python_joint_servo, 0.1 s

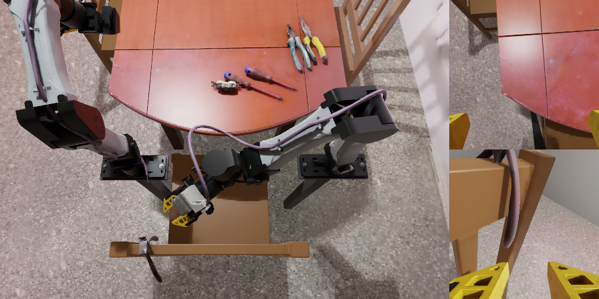R joints 104 98 49 34 -21 -22, -170 147 173, -56 80 -23, 75 60 28, 30. L joints 12 78 98 -84 6 12, 279 348 301, 46 -2 -89, -3 -100 0, 94. Camera -259 9 866, 34 2 -94, 0 -100 -2
right.servo_j([1.809, 1.707, 0.856, 0.599, -0.365, -0.385])
right.gripper.move(0.030)
left.servo_j([0.204, 1.364, 1.719, -1.461, 0.109, 0.211])
left.gripper.move(0.094)

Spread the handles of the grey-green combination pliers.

right.servo_j([1.800, 1.685, 0.850, 0.581, -0.373, -0.390])
right.gripper.move(0.031)
